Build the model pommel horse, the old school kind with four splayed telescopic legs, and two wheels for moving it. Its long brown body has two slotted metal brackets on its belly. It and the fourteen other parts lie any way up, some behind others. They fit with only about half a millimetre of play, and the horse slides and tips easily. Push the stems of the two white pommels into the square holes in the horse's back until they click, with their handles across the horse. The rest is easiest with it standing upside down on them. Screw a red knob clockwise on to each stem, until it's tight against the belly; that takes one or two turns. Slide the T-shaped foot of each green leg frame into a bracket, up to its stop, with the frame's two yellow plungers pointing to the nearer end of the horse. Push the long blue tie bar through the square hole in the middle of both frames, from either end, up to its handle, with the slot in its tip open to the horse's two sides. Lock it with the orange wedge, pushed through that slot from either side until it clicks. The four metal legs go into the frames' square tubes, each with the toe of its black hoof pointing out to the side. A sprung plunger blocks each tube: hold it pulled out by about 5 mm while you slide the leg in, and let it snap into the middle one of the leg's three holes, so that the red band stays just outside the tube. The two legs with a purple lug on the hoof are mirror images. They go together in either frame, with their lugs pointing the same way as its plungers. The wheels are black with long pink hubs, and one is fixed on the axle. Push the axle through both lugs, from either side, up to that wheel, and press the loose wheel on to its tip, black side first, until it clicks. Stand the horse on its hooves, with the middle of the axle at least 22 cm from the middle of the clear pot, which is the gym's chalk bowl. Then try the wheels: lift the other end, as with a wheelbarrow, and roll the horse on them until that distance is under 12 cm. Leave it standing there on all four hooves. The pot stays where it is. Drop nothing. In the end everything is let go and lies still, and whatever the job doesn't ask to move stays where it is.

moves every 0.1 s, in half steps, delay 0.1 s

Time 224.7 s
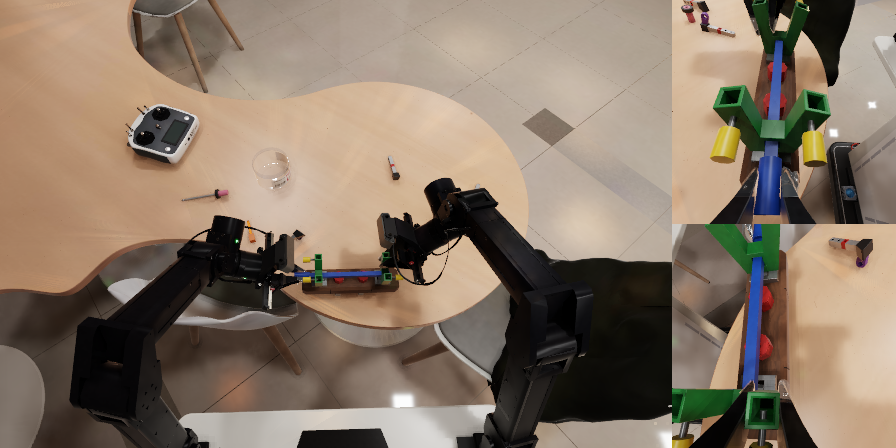C562 R523695330429568483500524597016 L481699324585552503506496400016

R491500496 L518500498
R491500496 L517500500
R491500496 L516500498
R491500496 L516500498
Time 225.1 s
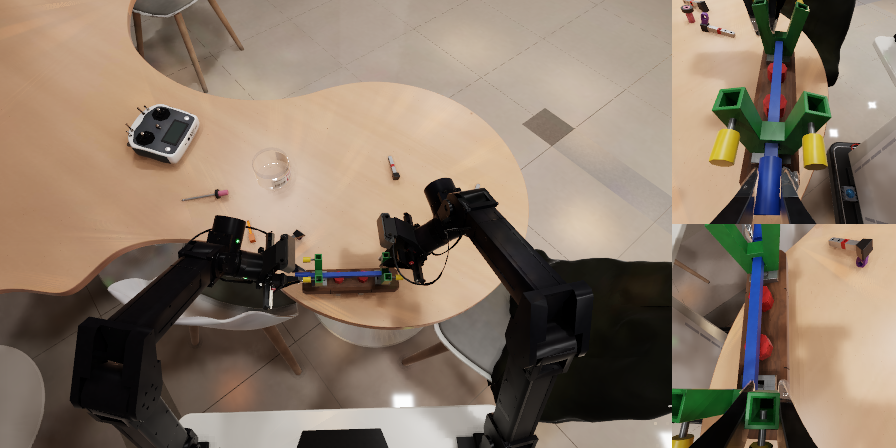C562 R523695330429568483500524597016 L482699324585552503506496400016

R491500496 L516500498
R491500496 L514500497
R491500496 L513500499
R491500496 L509500497
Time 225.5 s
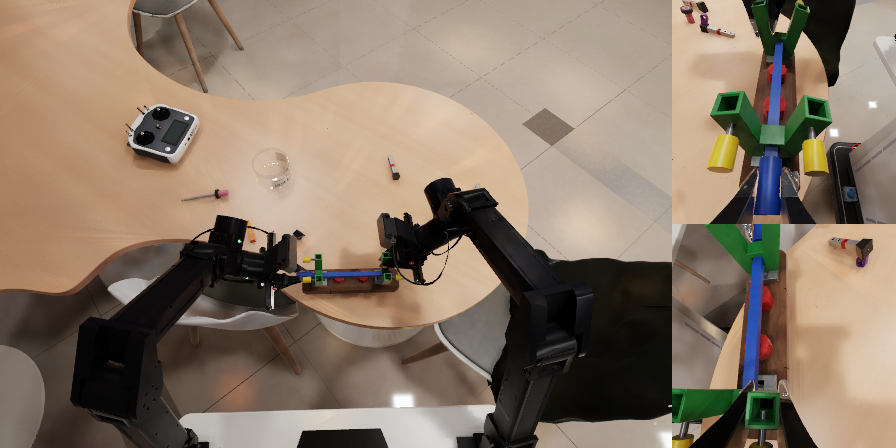C562 R523695330429568483500524597016 L482699324585553503506496400016

R491498496 L507500497
R491498496 L504500498
R491500496
R492500497
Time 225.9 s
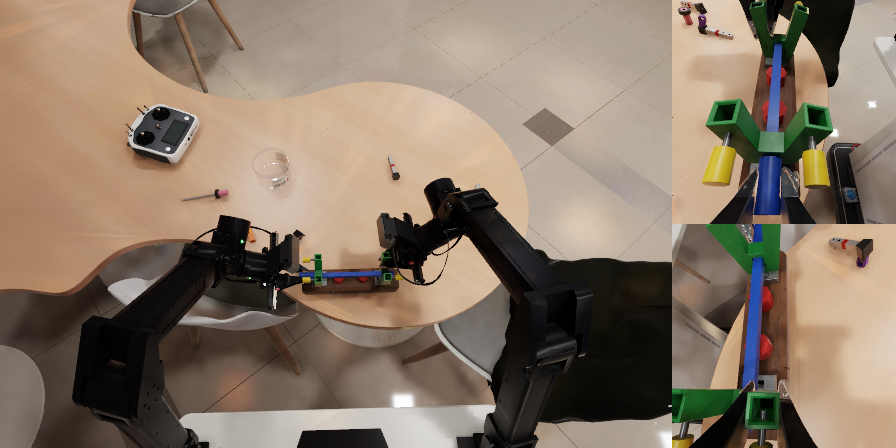C562 R523695330429568483500524597016 L484699324585552502505496400016

R492500497
R492500497
R492500497 L503498499
R492500497 L506498502499500502490
R492500497 L513498502
R492500497 L518500502
R492500497 L516500501
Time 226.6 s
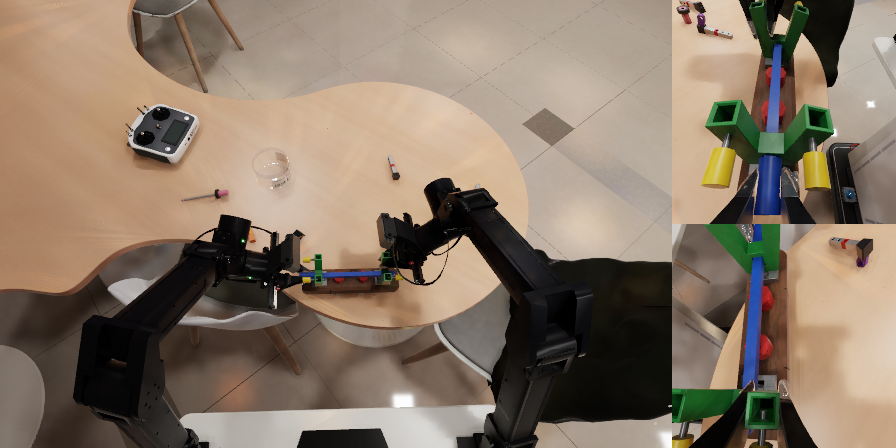C562 R523695330429569483500523597016 L484699324585553502505495400016

R491500496 L515500503
R491500496 L515500503
R491498496 L515500503
R491500496 L515500503
R491500496 L513500502
R491498496 L513500502
R491500496 L515500503
R491500496 L513500502
R491498496 L513500502
R491500496 L513500502
R491500496 L513500502
R491500496 L513500502
R491500496 L511500502
R491498496 L506500502
R489498498 L513500502
R491500496 L519500501
R491500496 L522500503
R491498496 L525500502
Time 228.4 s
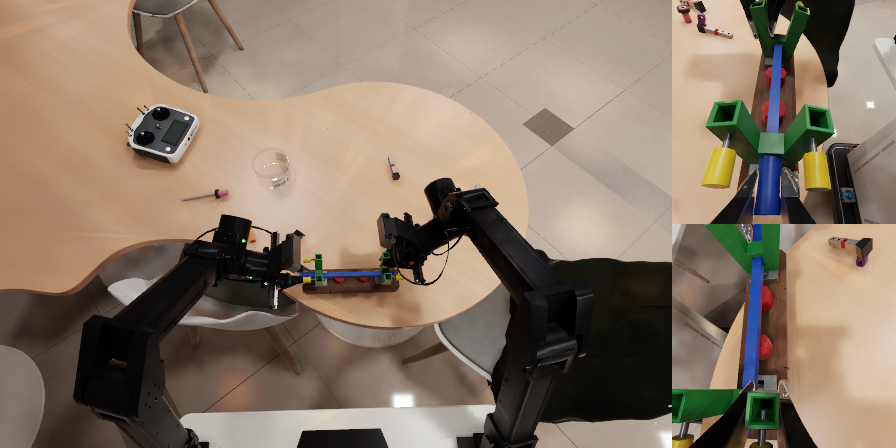C562 R523695330429569483500524597016 L484699324585553502505495400016

R489500498 L525500502
R488500497 L523500501
R486498495 L522500500
R486498495 L521500502
